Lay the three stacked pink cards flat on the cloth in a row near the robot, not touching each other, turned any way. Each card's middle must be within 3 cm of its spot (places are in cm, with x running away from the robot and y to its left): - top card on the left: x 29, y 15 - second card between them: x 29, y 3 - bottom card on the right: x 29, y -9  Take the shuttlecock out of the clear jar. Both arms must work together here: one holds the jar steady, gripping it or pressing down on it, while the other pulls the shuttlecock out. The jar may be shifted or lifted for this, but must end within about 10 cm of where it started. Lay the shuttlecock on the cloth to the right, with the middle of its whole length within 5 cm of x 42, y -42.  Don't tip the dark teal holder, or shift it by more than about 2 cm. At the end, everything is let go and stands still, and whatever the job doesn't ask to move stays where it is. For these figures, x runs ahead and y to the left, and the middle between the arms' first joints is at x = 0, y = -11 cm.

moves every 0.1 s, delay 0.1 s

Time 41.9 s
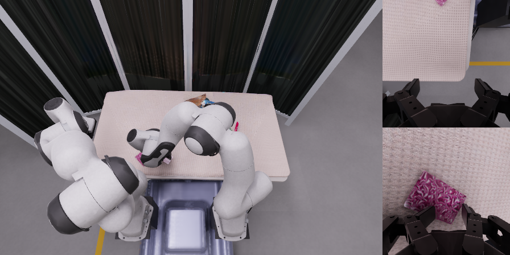C560 R464800368540592501592460503044e518656340 L373747367500600499501499400085e441638280

R494501497500503496500
R495492497500503496500
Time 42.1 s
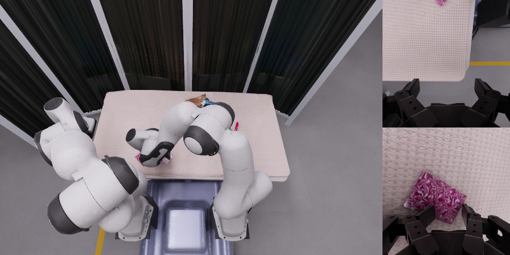C560 R463800368540592501592460502044e517657340 L373747367500600499501499400085e441638280

R497474497500503496500
R499459497500502497500
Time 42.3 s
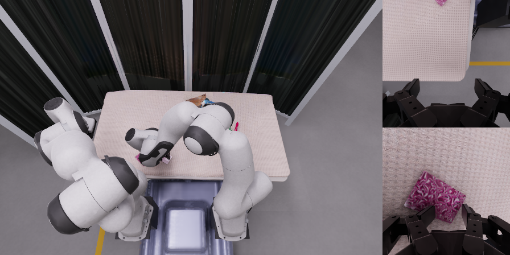C560 R463798368541591500591459501044e518656339 L373747367500600499501499400085e441638280

R517459500
R534464502
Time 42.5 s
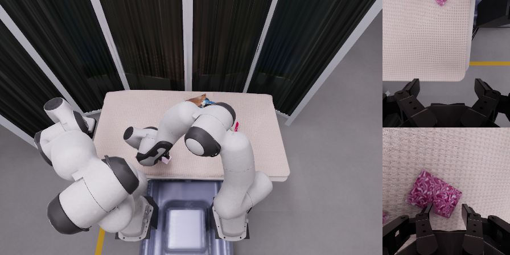C560 R463791368540591500591460501044e520653336 L373747367500600499501499400085e441638280

R563478504
R585489503500501497500
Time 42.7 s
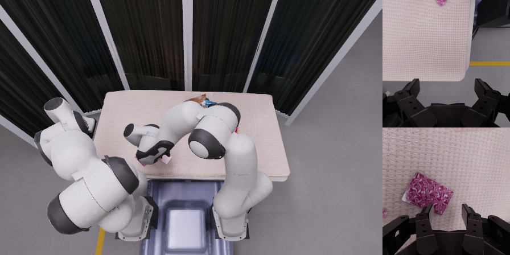C560 R468788369541591500591459500044e523650333 L373747367500600499501499400085e441638280

R568496500
R543498497
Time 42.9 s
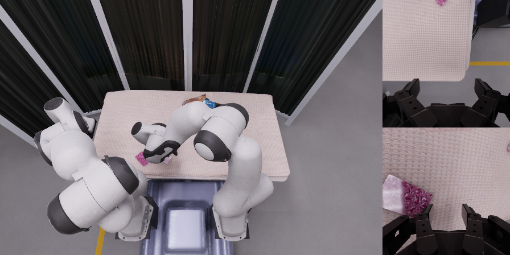C560 R483788370543590499590457500044e529646329 L373747367500600499501499400085e441638280

R517497496
R502497496
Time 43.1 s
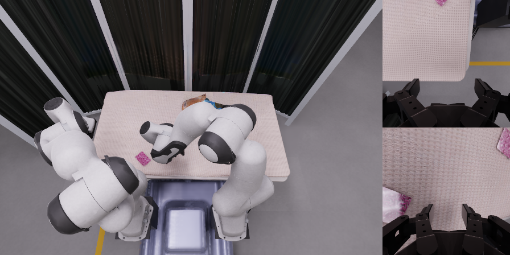C560 R486787369543590499590457499044e530644327 L373747367500600499501499400085e441638280

R497498498
R497499499
